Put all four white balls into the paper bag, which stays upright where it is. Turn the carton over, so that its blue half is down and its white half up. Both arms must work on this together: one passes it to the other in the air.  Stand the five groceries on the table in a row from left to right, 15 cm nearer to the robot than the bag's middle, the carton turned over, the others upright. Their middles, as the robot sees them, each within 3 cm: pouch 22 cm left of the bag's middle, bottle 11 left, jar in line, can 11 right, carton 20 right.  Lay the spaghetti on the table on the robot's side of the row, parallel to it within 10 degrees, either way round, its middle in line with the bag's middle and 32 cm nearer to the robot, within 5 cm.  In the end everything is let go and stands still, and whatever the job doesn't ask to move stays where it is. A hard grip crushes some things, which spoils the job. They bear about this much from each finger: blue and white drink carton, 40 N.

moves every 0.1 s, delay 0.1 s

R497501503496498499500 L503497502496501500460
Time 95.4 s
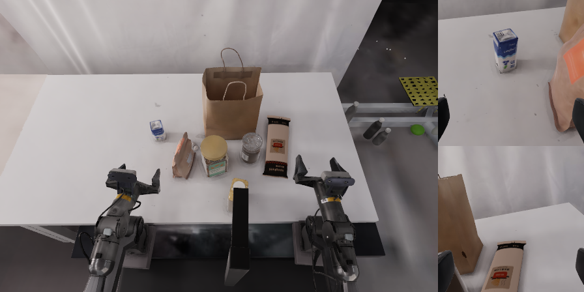C559 R571675346493508599599516506105 L437694342511538592599505486104

R494502506493496499500 L506493505493503500460
R489503510488494498500 L512487510487505500466
R486502513485492497500 L516481514484506499486
R483503516483491496500 L521479517480507500495
R481504517482491496500 L524480518479507500500
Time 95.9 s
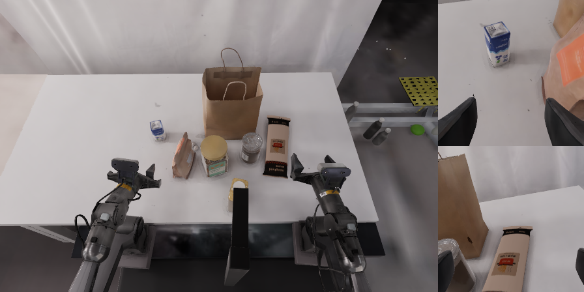C559 R568677349486523596598517511105 L440690344515552584598503481056

R479505518481491495500 L527481518478505501500
R478506518480491495500 L527481518478503502500
R476506518480492494500 L528483518478502503500
R475507519480493494500 L530486517477502504500
R474507519480495493500 L532492515478501505500
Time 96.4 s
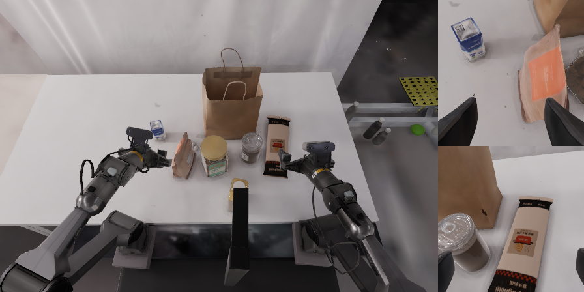C559 R558681356475551583597516520105 L451682351519576562596498473055

R473507519480495493500 L532496513479500505500
R471508519480496492500 L528500511482500505500
R469509519480496492500 L525502509485500505500
R467510518480497492500 L520502506489500504500
R468510517481498491500 L516501504492500502500
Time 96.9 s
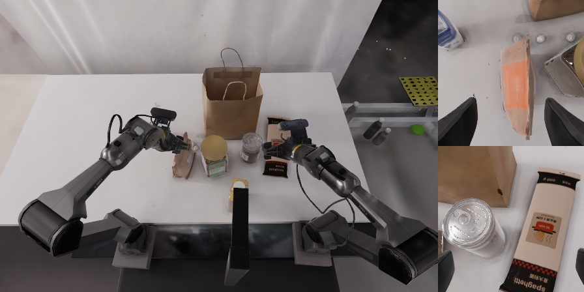C559 R545685364476575562597512523105 L462681355513591540596498472055

R478507511486499493500 L509500502495500501500
R480506509488500494500 L507500501496500501500
R481505509489500495500 L507500501497500501500
R482505508490500495500 L507500501
R484505507492500496500 L505499500
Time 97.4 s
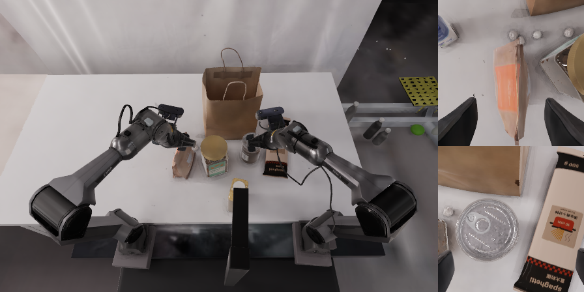C559 R535689369483588545597507523105 L465682356510593534596499472055

R487504505493500496500 L504499500
R489503505494500497500 L503499500
R491502504495500498500 L503499500
R492502503496500498500 L503499500
R492502503496500498500 L503499500
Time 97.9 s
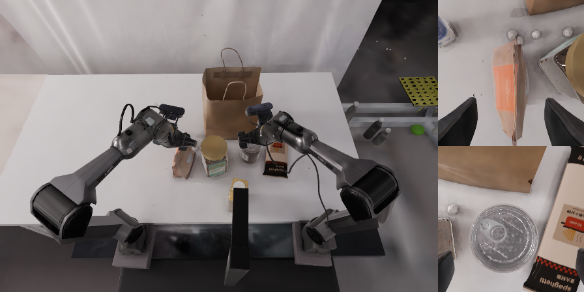C559 R530691371487592537597505523105 L466682356510594534596499473055

R493502503496500498500 L503499500
R494502503496500498500 L503499500
R494501502497500498500 L502499500
R496501501
R498500501
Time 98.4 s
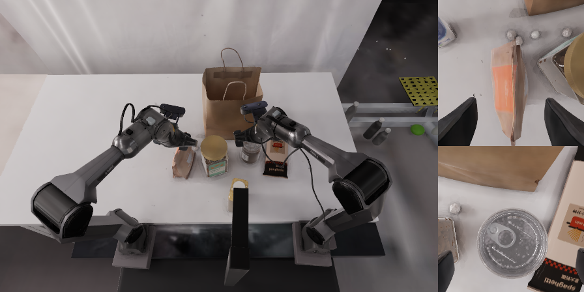C559 R527692371489594532597504523105 L466681356510594533596499473055

hold
hold
hold
L502507501
L503515503
L503521504
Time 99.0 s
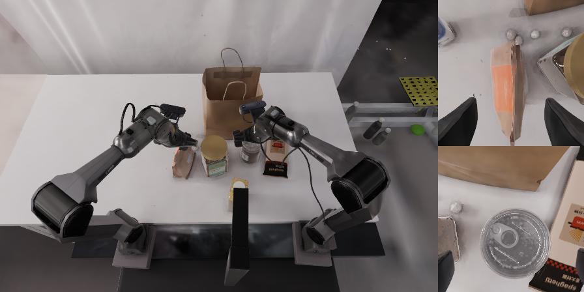C559 R527692371489594532597503523105 L466682356510594533596499473055

L502526505
L501524504
L501521504
L500516504
L499513504
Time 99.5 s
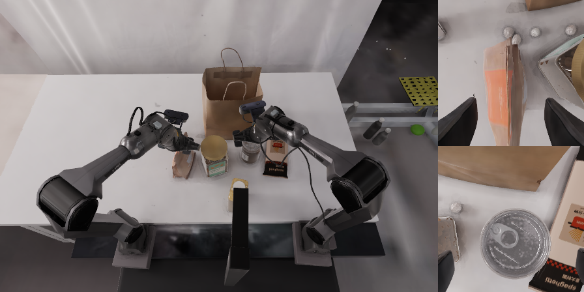C559 R527692372489594532597503523105 L468690357511594532596498473055

L498509503
L498508502
L497506502
L497505502
L497504501500500500460
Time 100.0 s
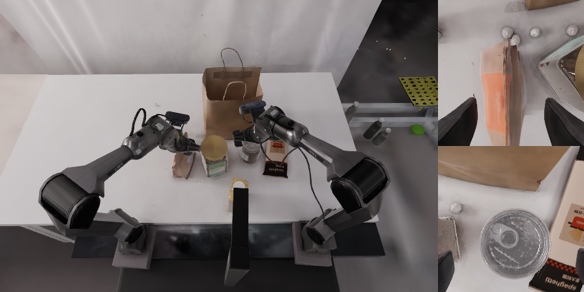C559 R527692372489594532597503523105 L468693358511594532596498473055

L497504501500500500460
L497503501500500500460
L498503501500501500478
L499503500500501500488
L499503500500501500490
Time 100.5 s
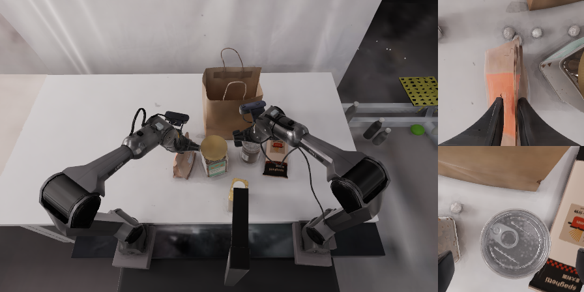C559 R527692372489594532597503523105 L468693358511594532596498473010

L499503500500500500490
L499503500500501500490
L498495500
L498488500
L492482505
L488476511502502500490
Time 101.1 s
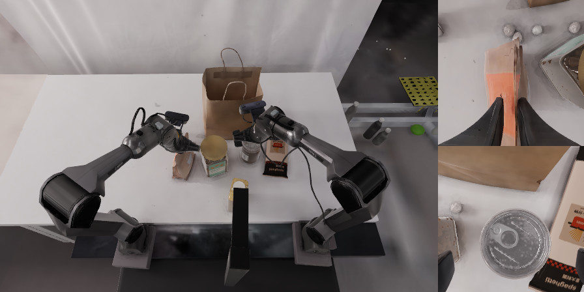C559 R527692372489594532597503523105 L467692358510595530596499473010

L480478519503504500490
L475483522504505499490
L481488518503505499490
L484495516503505499490
L486500515503504499490
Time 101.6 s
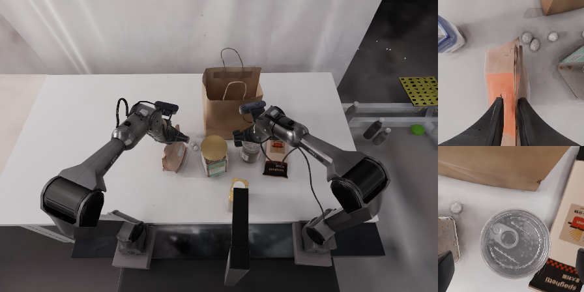C559 R527692372489594532597503523105 L459687363511595529595499469010

L486501515503503499490
L490503514504503499490
L494505511504502499490
L496506509504501499490
L497505507503501499490
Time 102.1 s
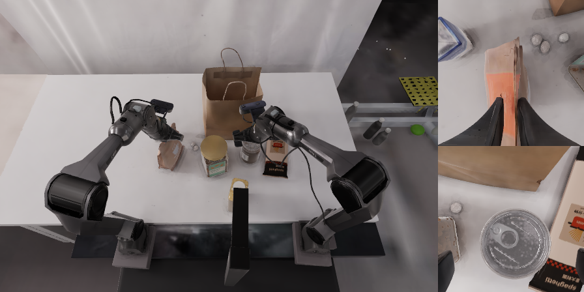C559 R527692372489594532597503523105 L455690366512595529594498466010

L498505506503501499490
L499505505504500499490
L499503505504500499490
L499503504503500500490
L499504503
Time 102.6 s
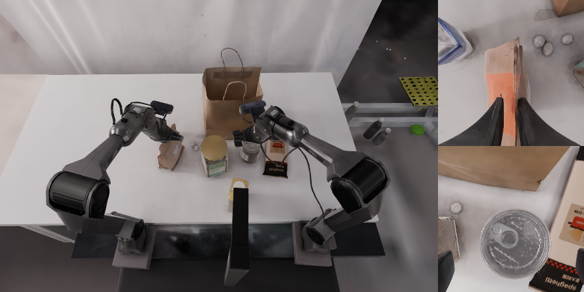C559 R527692372489594532597503523105 L454692367513595530594498466010

L499504502
L498503502
L498503501501500500528
L498503501501500500528
L498503501501500500520
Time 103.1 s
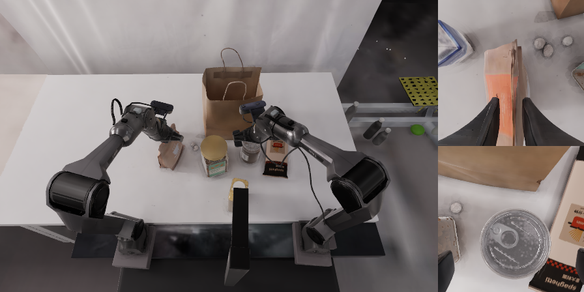C559 R527692372489594532597503523105 L454693368513594531594498466026

L498503501
L498504500
L498504500
L498503500
L498503500
L499503500
L499503500
L498503500
L498503500
L498503500
L498503500
L498503500
L499503500
L499503500
L498503500
L498503500
L498503500
L498503500
L498503500
L499503500
L499503500
L498503500
L498503500
L498503500
L498503500
L498503500
L499503500
L499503500
L498503500
R500508502 L498503500
R500515505 L498503500
R499522506 L498503500
R500527506 L498503500
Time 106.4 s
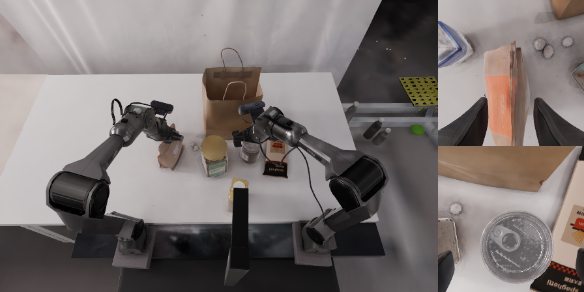C559 R526694372489594531597503523105 L454693368513594531594498466037

R501525506 L498503500
R502521505 L499503500
R502516504 L499503500
R502513503 L499502500
R503510503 L499502500
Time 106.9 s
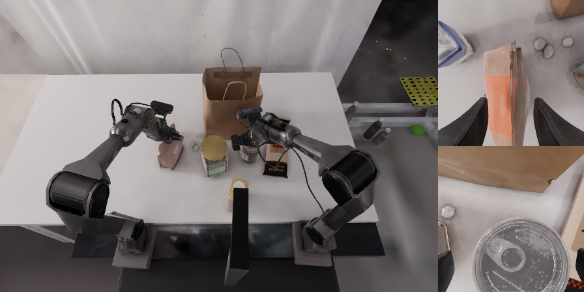C559 R526702374489594531597503523105 L454693368513594531594498466037

R503508502 L499502500
R503506501 L499502500
R503504501
R503503500501501500460
R503503500501501500460
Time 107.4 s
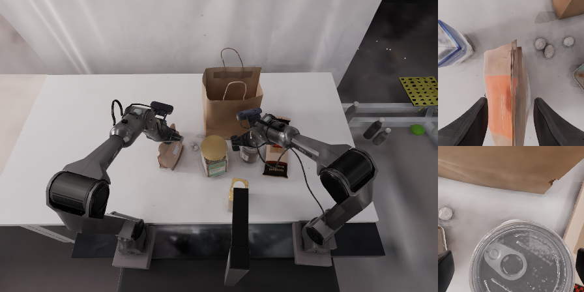C559 R526704374489594532597503523098 L454693368513594531594498466037

R503503500500501501460
R502502500500500501460
R502502500500500500460
R502502500500500501460
R502495500
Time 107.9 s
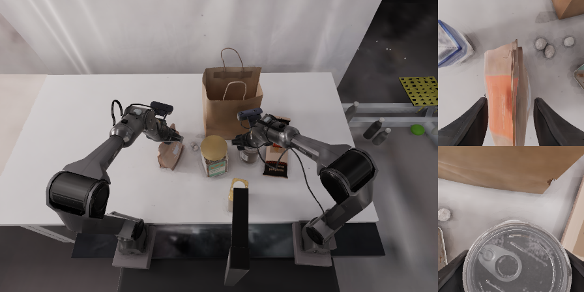C559 R526704375490594532597503522072 L454693368513594531594498466037

R502488499
R504486496
R506484492501498500490
R505489494502498501490
R504495495502498502490
